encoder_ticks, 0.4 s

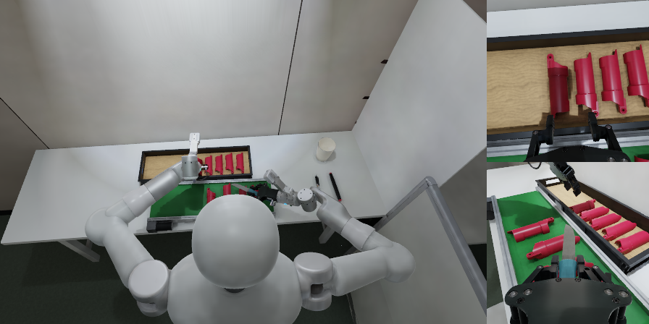R joints 44 69 -66 -112 60 12 20, 423 -90 119, 43 80 -43, 88 -48 -1, 23. L joints -75 39 79 -92 -133 31 68, 561 146 110, 53 -2 -85, 1 -100 2, 45. Camera -149 -12 1237, 54 -4 -84, -5 -100 1
2545,2829,1298,769,2734,2180,2272,23,1192,2492,2948,1002,538,2406,2823,45

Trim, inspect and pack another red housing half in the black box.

2545,2829,1298,769,2734,2180,2272,0,1201,2527,2944,871,493,2342,2898,50
